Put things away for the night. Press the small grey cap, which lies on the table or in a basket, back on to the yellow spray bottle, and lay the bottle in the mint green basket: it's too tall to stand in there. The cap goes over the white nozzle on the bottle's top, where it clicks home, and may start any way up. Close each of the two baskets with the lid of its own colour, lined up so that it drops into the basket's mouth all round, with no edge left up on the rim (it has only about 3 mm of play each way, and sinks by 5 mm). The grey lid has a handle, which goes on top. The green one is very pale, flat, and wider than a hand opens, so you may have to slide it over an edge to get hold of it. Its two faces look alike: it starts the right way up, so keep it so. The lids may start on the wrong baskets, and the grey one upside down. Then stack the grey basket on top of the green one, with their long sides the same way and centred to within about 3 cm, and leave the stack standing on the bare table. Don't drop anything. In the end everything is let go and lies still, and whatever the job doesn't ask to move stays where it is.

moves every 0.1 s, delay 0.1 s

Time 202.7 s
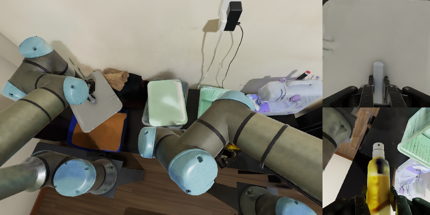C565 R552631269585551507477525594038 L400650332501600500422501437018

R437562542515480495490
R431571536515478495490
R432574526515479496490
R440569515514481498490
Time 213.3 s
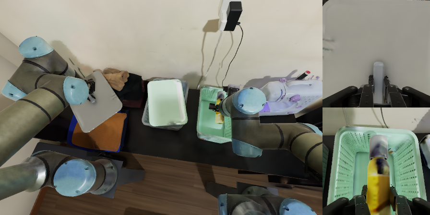C565 R560669317507594532598500479038 L400650332501600500422501437018

hold
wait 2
R500503502
R500514504
R500528506
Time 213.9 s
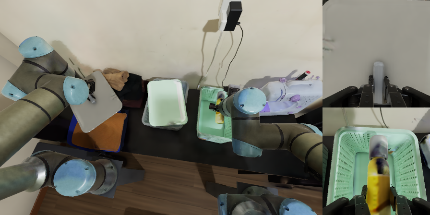C565 R560670317507594532598500479038 L400650332501600500422501437018

R500542504
R500550502
R500553498
R500550494
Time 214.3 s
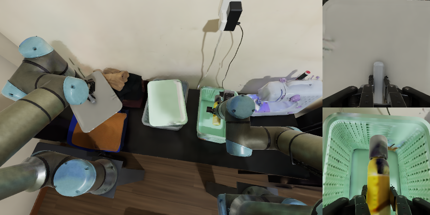C565 R560685319507594532598500479038 L400650332501600500422501437018

R499544491500499500490
R499534491
R500522494
R500509497
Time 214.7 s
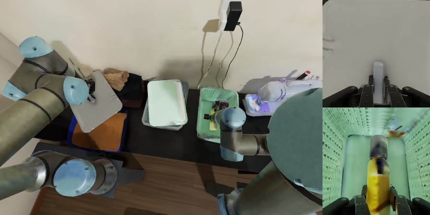C565 R560700316507594532598500479038 L400650332501600500422501437018

R500502499
hold
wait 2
R500506500
R500512500
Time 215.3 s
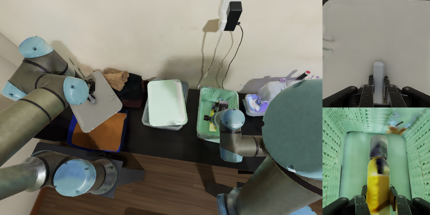C565 R560701316507594532598500479038 L400650332501600500422501437018

R500515499
R500508499500500500516
R500503500500500500516
R500500500500500500516
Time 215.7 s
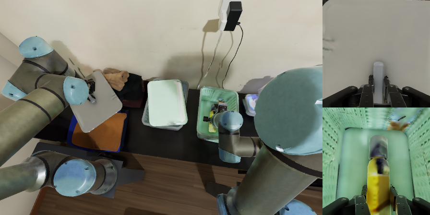C565 R560705316507594532598500479041 L400650332501600500422501437018

R500500500500500500510
hold
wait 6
R500481500
R500463500
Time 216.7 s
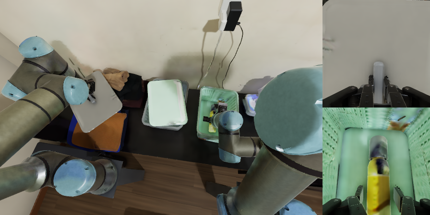C565 R560705316507594532598500479054 L400650332501600500422501437018

R500448501500500500508
R500449500500500500508
R500448501500500500512
R500449501501500500505
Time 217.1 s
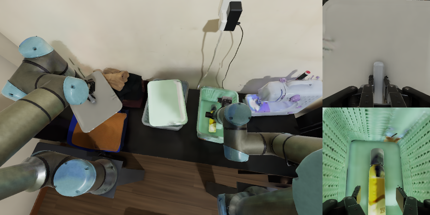C565 R560687315507595532598500480062 L400650332501600500422501437018

R500449501501500500508
R500449501
R500467501
R500486501
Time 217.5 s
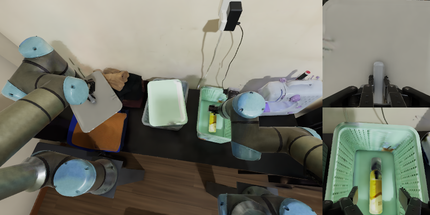C565 R560669316507594533598500480070 L400650332501600500422501437018

hold
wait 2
R498499505
R491495520501498500500
R479490542502496499500
